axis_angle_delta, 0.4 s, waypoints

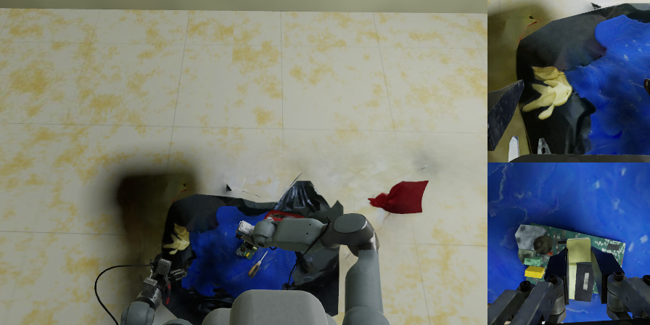R 392 62 58, 11 23 -97, 92 -39 1, 20. L 290 341 223, 77 -20 -61, -26 -96 -2, 101. Camera 65 45 1570, 43 3 -90, 3 -100 -2

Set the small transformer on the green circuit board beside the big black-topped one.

right position: 0.5 -0.1 0.1; rotation: 0.05 0.05 -1.00 10.7; gripper: 0.4
